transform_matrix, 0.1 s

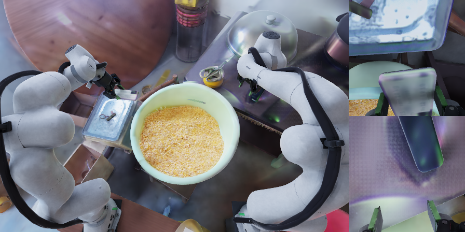R 602 -347 687, 0 0 -100, -76 -65 -1, 66. L 595 351 633, -2 -43 -90, 99 -13 4, 66. Camera -92 -3 1528, 52 3 -85, 4 -100 -1
right matrix: 0.650 -0.759 0.003 0.602 -0.760 -0.650 0.004 -0.347 -0.001 -0.005 -1.000 0.687; gripper: 0.066
left matrix: 0.133 0.991 -0.020 0.595 0.892 -0.128 -0.433 0.351 -0.432 0.039 -0.901 0.633; gripper: 0.066

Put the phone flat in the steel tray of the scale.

right matrix: 0.690 -0.724 0.004 0.613 -0.724 -0.690 0.004 -0.369 -0.001 -0.005 -1.000 0.683
left matrix: 0.149 0.988 -0.030 0.604 0.887 -0.147 -0.437 0.376 -0.436 0.039 -0.899 0.612; gripper: 0.027
